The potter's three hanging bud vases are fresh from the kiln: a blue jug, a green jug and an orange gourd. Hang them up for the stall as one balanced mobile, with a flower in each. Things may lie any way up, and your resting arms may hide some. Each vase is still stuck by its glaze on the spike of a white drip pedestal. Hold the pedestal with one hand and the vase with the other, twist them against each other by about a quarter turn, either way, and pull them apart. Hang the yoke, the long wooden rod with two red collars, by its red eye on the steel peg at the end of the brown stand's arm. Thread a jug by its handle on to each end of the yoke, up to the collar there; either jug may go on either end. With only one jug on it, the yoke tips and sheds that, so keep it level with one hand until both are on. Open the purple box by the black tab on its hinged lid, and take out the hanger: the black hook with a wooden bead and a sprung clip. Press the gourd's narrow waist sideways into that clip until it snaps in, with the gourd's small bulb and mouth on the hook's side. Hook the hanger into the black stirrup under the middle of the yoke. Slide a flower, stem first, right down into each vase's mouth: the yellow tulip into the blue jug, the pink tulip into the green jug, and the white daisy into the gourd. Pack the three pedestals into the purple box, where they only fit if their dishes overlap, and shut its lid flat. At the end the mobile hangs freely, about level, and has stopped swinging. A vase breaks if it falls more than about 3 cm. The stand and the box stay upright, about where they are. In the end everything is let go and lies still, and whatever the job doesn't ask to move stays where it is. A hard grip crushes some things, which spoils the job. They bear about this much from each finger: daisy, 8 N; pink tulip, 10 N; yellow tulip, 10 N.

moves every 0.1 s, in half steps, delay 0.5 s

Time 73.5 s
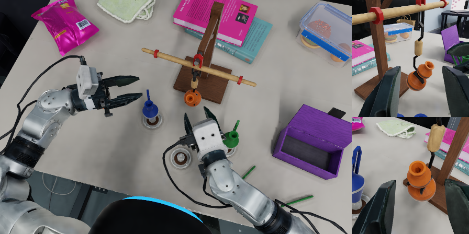C568 R509636306467518593592486536039e559634234 L480622315597500525525500403034e419623259

R499522480474476478500
R501524481474478478500
R501528479472480479500
R502532477469480477500
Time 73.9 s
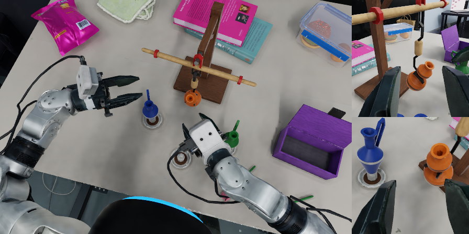C568 R507640301454536581582481555039e563627236 L480622315597500525525500403034e419623259

R502532477469482477500
R502532477467484478500
R500532477465484478500
R500532477463486477500
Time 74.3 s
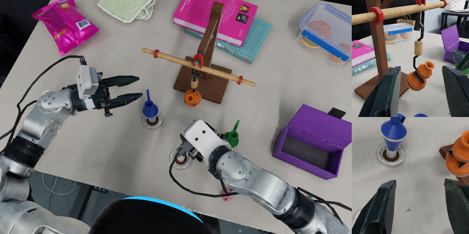C568 R505644297447553566569481570039e564622240 L480622315597500525525500403034e419623259

R502532477463490477500
R504530476466494480500
R505524480469496483500
R503518487474498486500
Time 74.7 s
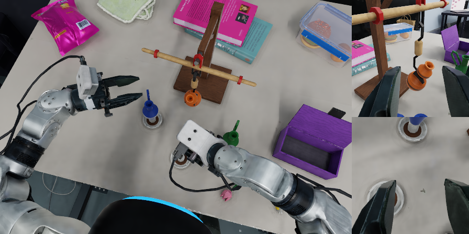C568 R504649293448571548556486582039e562617246 L480622315597500525525500403034e419623259

R503510495485500491500
R503508497488500493500e493476512
R501506496488500493500e493472512
R499506496486500493500
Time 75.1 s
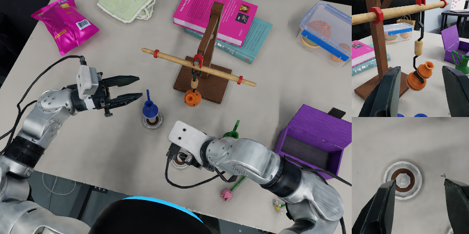C568 R503655288456585527548497587039e557614253 L480622315597500525525500403034e419623259

R500510494484502494500
R499506496486502495500
R500502500491502496500
R501496504e497484505
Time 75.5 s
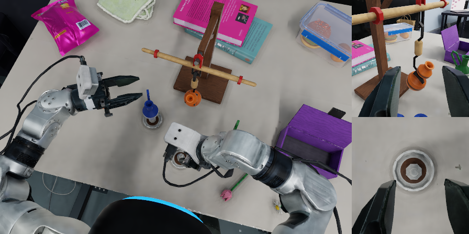C568 R503658286461591517546503589039e554612257 L480622315597500525525500403034e419623259

R500494508e501484502
R500492508
R500494508
R499492511
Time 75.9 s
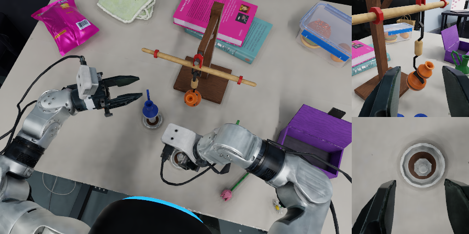C568 R503660284465593508545509589039e552610259 L480622315597500525525500403034e419623259

R499492511
R500494506
R499496502
hold
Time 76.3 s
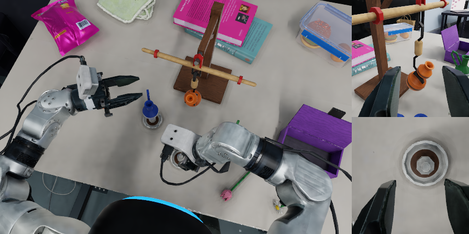C568 R503661283466594506545511589039e551608260 L480622315597500525525500403034e419623259

hold
hold
R497516503
R493530506
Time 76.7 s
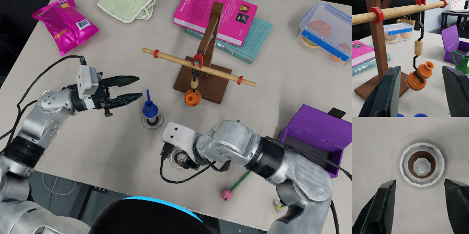C568 R503660284466594507546510588039e551608260 L480622315597500525525500403034e419623259

R496540507502500499500
R499534504
R499528502
R496526501
R496526499
R496524499
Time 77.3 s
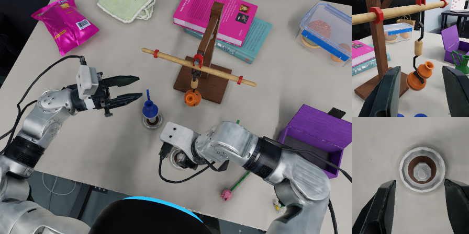C568 R502662285465593507546511588039e551609260 L480622315597500525525500403034e419623259

R498522499
R499518498
R499516498
R499516496
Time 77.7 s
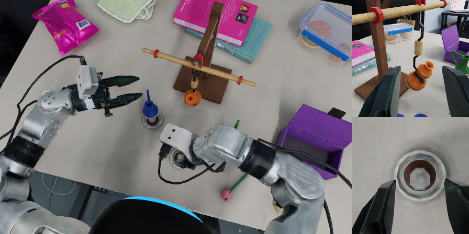C568 R501666286465593508546510588039e550612260 L480622315597500525525500403034e419623259

R499512496499498498468
R499510496499498498468
R501508496499498498481
R501508496499498498489
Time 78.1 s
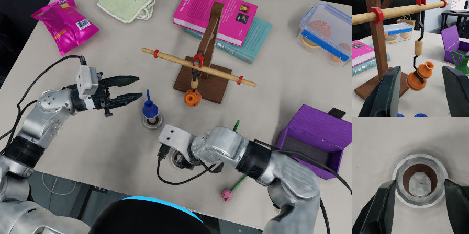C568 R501668286465593509546509588039e549613260 L480622315597500525525500403034e419623259

R501508496498498499489
R501508496498500499489
R500508494
R501506496
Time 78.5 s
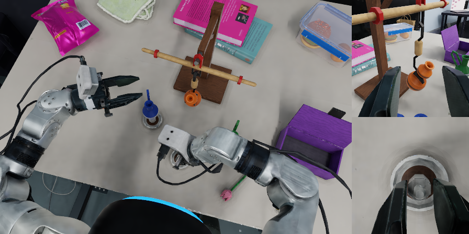C568 R500669286465593509546509588019e549614260 L480622315597500525525500403034e419623259

R500508494
R500508494
R500506494
R500506494
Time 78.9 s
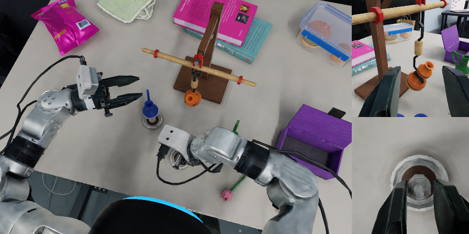C568 R500669286465593509546509588019e549613260 L480622315597500525525500403034e419623259

R502506493
R502506493
R506478492
R510446491
R523422486
R536414480
R560426468
R571434465501502502490
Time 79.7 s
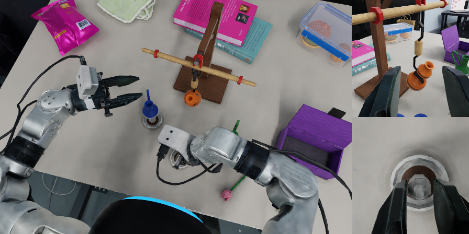C568 R500669286465593509546509588019e549613260 L480622315597500525525500403034e419623259

R574452468501510502490
R568462474501516502490e547458436
R549476481499514502490e532466450
R552486486499522502490
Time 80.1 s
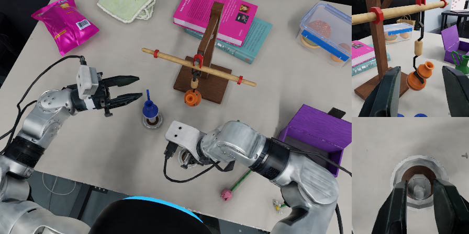C568 R507657284466594509547509588019e554606257 L480622315597500525525500403034e419623259

R559490489497530505490
R576490497499540502490
R573488503501540504490
R576490513501542504490
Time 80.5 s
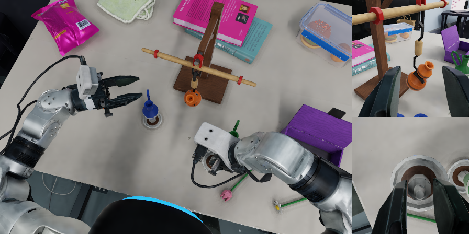C568 R521649280468594513555508583019e564599247 L480622315597500525525500403034e419623259

R579490518501542502490
R554492517502528501490
R557494520502528499490
R566496524500532500490
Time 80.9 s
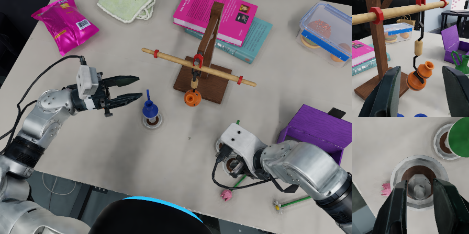C568 R533647278470594517569509572019e569595237 L480622315597500525525500403034e419623259

R561498521500530500490
R568502521499532498490
R573504526500534500490
R567506526499530498490
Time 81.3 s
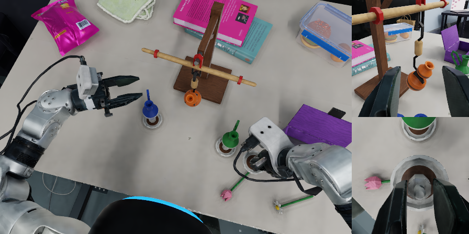C568 R544646280473593523582510556019e570594232 L480622315597500525525500403034e419623259

R567512528500530500490
R567514528499530498490
R570514529501530498490
R560516524499526498490
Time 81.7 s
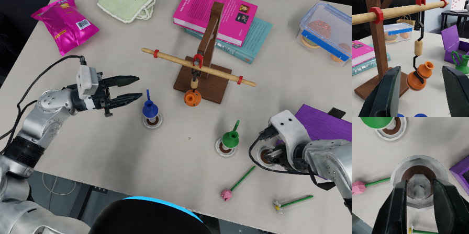C568 R554645284477593528591510541019e570594232 L480622315597500525525500403034e419623259

R549514520501522498490
R541514516501518498490
R534510512502514499490
R529510509499512498490
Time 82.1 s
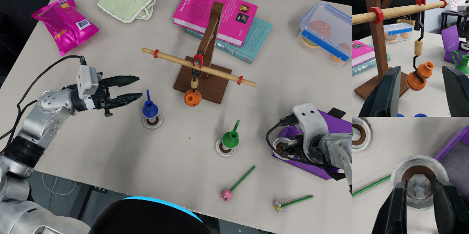C568 R565647289482593531596511524019e570596235 L480622315597500525525500403034e419623259

R526508505499510498490
R524508506499508498490
R524506506501508498490
R522506507501508498490
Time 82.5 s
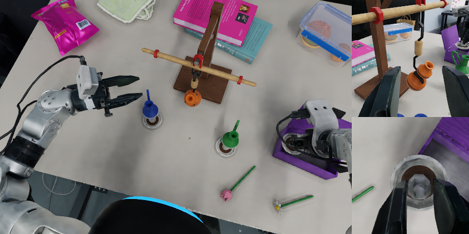C568 R572650292486593533599510513019e569597238 L480622315597500525525500403034e419623259

R520504505501506498490
R515504500
R512502499
R508500498
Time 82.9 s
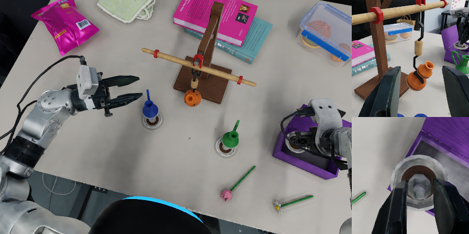C568 R575652294487593533599510508019e568598240 L480622315597500525525500403034e419623259

R508500498
R508500498
R508500498
R506498498
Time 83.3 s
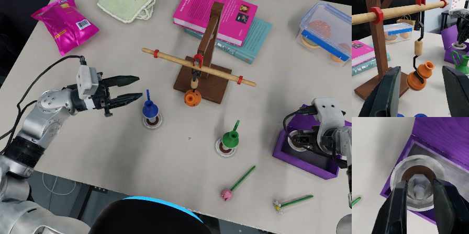C568 R577653295489593534599510506019e568599241 L480622315597500525525500403034e419623259

R504498499
hold
hold
R505516497
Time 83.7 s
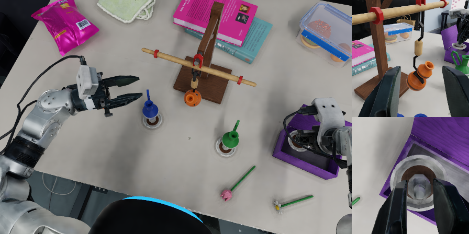C568 R577653295489593534599510505019e568599241 L480622315597500525525500403034e419623259

R507534494502502499490
R505546497
R499540502
R496526507
R493524506
R493522506
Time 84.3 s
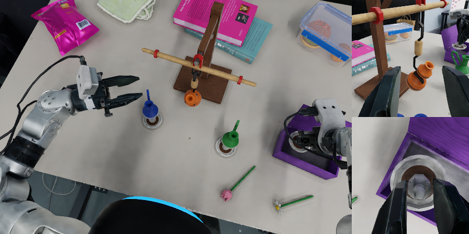C568 R578655294490594534599509505019e568600241 L480622315597500525525500403034e419623259

R493522504
R493518504
R493516504
R491516504
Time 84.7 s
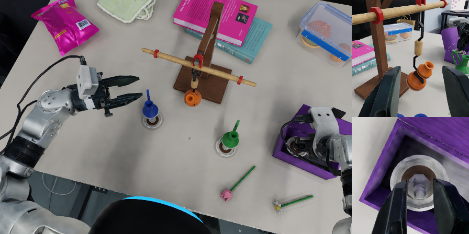C568 R579661293491594534600508505019e568603240 L480622315597500525525500403034e419623259

R491516504
R491512504
R493508504
R494504502501502502514
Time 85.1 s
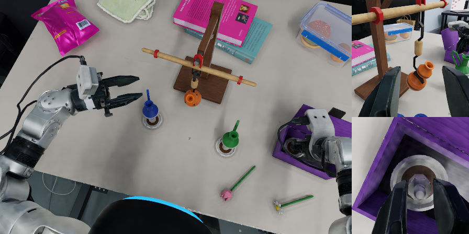C568 R578665294491593534600508505019e568605241 L480622315597500525525500403034e419623259

R494504502501502502510
R494502502501500504506
R494504500
R496502499
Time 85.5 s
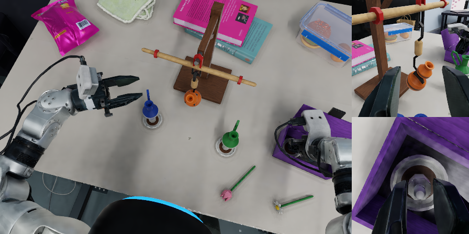C568 R578667294491593534600508505019e568606241 L480622315597500525525500403034e419623259

hold
hold
hold
hold
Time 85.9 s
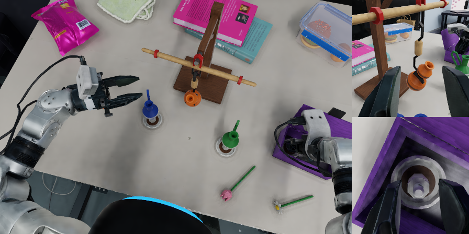C568 R578667294491593535600508504029e568607241 L480622315597500525525500403034e419623259

hold
R500464500
R499428498
R487400497506498500500
R470396496509496502500
R443398496516494504512
R425400499522492507512
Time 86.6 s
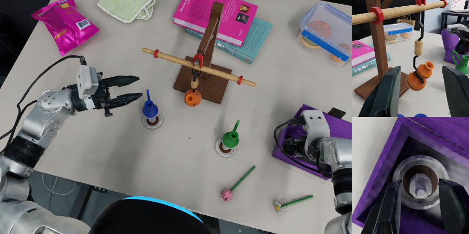C568 R577667294490593535599509504029e568606241 L480622315597500525525500403034e419623259

R405412500531488508507
R393420501536484509500
R390442500539484508513
R397456500541484508513e506514453
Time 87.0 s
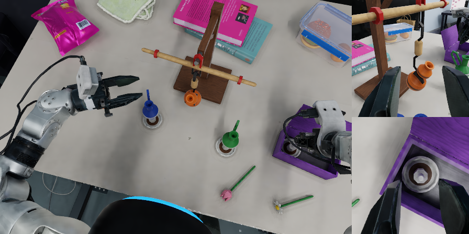C568 R576650294490591540600508505031e569598236 L480622315597500525525500403034e419623259

R422472502531488508507e507538473
R432462508539488506500
R434452509551490505500
R437468496553488505513
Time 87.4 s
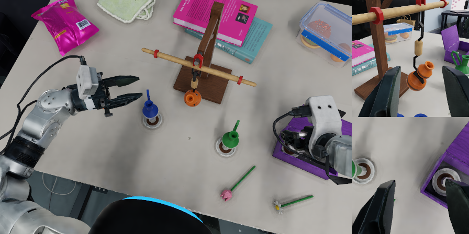C568 R562636293485583554599509512043e571595228 L480622315597500525525500403034e419623259

R443466496557484506513
R457474495559482505507e493520442
R467480494561482505500e491554442
R481506491558484501500
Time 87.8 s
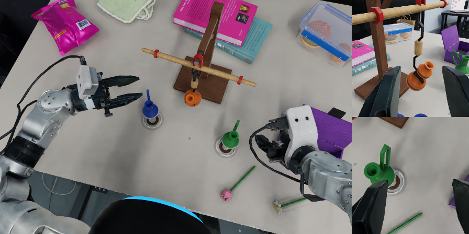C568 R548635291477572566597512520053e572600220 L480622315597500525525500403034e419623259

R490530486549486499500
R493542483532488496500
R496548485519492495500
R494546485512492497500
